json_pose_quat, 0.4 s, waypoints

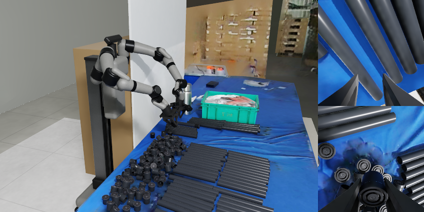R 454 -116 120, 39 22 -89, 90 -31 32, 30. L 418 113 73, -3 -6 -100, -52 -85 7, 32. Camera 898 -1663 826, -31 89 -34, 94 33 0
{"right": {"position": [0.454, -0.116, 0.120], "rotation": [0.031, 0.776, 0.586, 0.231], "gripper": 0.030}, "left": {"position": [0.418, 0.113, 0.073], "rotation": [0.034, 0.962, -0.271, -0.009], "gripper": 0.032}}

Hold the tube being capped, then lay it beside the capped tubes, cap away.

{"right": {"position": [0.413, -0.117, 0.135], "rotation": [0.043, 0.675, 0.671, 0.303], "gripper": 0.018}, "left": {"position": [0.389, 0.081, 0.080], "rotation": [0.001, 0.892, -0.452, 0.000]}}
